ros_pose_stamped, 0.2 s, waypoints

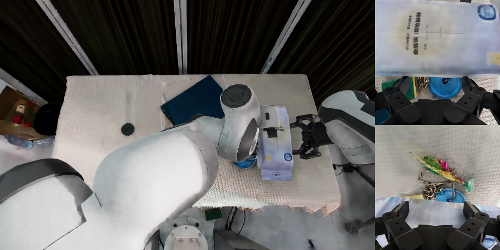R 447 -354 157, 9 40 -91, -99 0 -10, 85. L 444 -223 155, 1 -40 -92, -100 -2 0, 85. Camera 195 5 869, 37 2 -93, 6 -100 0
right_pose: {position: {x: 0.4469, y: -0.3540, z: 0.1574}, orientation: {x: -0.700, y: 0.682, z: 0.110, w: 0.181}}
right_gripper: {position: 0.0850}
left_pose: {position: {x: 0.4444, y: -0.2231, z: 0.1550}, orientation: {x: 0.699, y: -0.685, z: 0.148, w: 0.142}}
left_gripper: {position: 0.0850}

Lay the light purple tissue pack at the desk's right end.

right_pose: {position: {x: 0.4246, y: -0.4169, z: 0.1590}, orientation: {x: -0.665, y: 0.712, z: 0.105, w: 0.200}}
left_pose: {position: {x: 0.4352, y: -0.3177, z: 0.1456}, orientation: {x: 0.658, y: -0.722, z: 0.144, w: 0.159}}
